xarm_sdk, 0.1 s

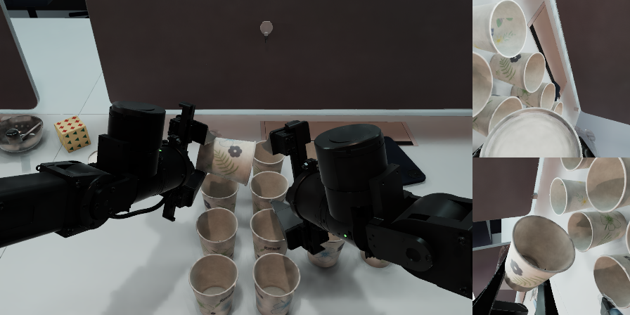R 359 -39 213, 80 42 -43, -38 -19 -91, 86. L 436 57 186, 78 -45 -43, 36 -23 90, 55. Camera -34 11 583, 76 0 -65, 0 -100 0
right.set_servo_cartesian([358.5, -39.0, 212.6, -115.2, 0.2, -62.6])
right.set_gripper_position(836)
left.set_servo_cartesian([435.5, 56.7, 186.5, 115.4, -0.6, 59.6])
left.set_gripper_position(531)

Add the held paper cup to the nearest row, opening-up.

right.set_servo_cartesian([366.5, -36.8, 215.1, -115.5, 10.5, -66.9])
right.set_gripper_position(848)
left.set_servo_cartesian([424.1, 35.2, 188.1, 115.2, 10.5, 66.1])
left.set_gripper_position(473)
